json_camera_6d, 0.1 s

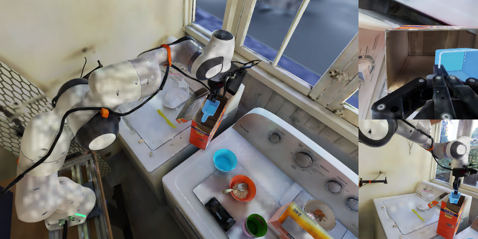R 166 -94 894, 7 53 85, -50 75 -43, 2. Camera 923, 0 -58 -81
{"arm": {"position": [0.166, -0.094, 0.894], "rotation": [0.862, 0.396, -0.315, -0.502, 0.750, -0.430], "gripper": 0.002}}

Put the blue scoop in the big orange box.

{"arm": {"position": [0.168, -0.065, 0.937], "rotation": [0.864, 0.397, -0.310, -0.499, 0.758, -0.420], "gripper": 0.000}}
